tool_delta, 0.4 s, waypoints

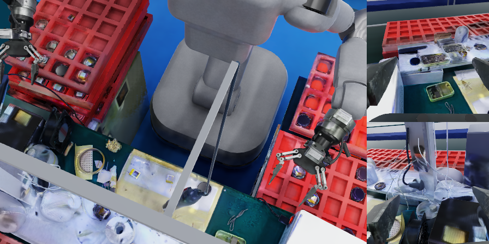R -474 1034 548, -4 28 -96, -100 -1 3, 88. L 256 1029 229, -60 27 -76, -78 2 62, 88. Camera 1313, 0 92 38, 100 0 0

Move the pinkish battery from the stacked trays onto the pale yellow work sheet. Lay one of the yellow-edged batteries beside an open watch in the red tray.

R490498486501492494500 L488522497488498517495
